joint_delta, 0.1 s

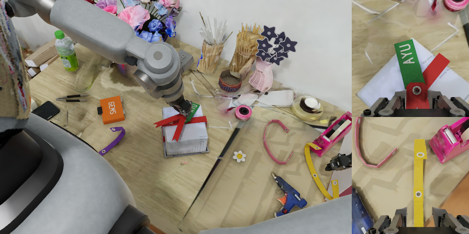R joints 56 50 -145 76 95 -18 -35, 528 -438 112, 18 15 -97, 64 -77 0, 34. L joints 152 58 -101 -112 -154 11 -68, 447 27 151, 34 -6 -94, -18 -98 0, 29. Camera -14 -225 848, 50 31 -81, 52 -85 0

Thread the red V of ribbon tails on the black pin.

R500500500500500500500499 L506502504502506497503493
